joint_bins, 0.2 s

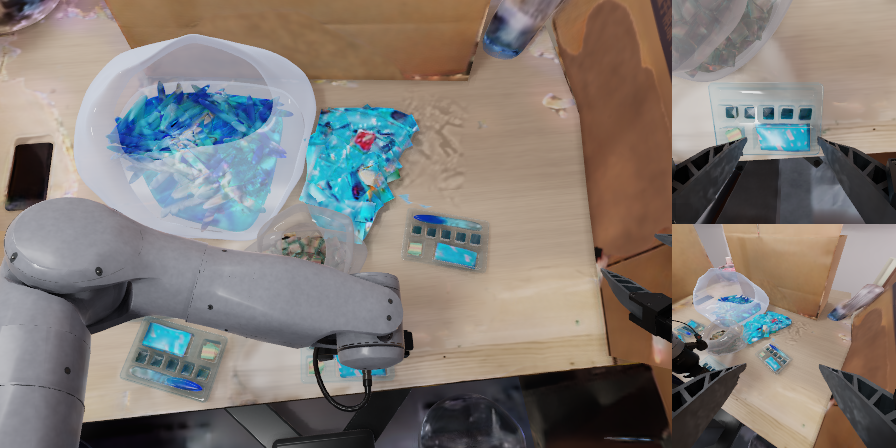R joints 13 57 -8 -129 53 31 50, 251 -394 330, 74 31 -59, 40 -92 2, 82. L joints 16 -85 22 -102 -160 -10 72, 216 -84 53, 2 0 -100, -6 -100 0, 82. Camera 94 -31 848, 41 -4 -91, -10 -99 0

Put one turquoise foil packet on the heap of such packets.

128 128 128 128 128 128 128 254 133 127 127 131 131 128 129 255
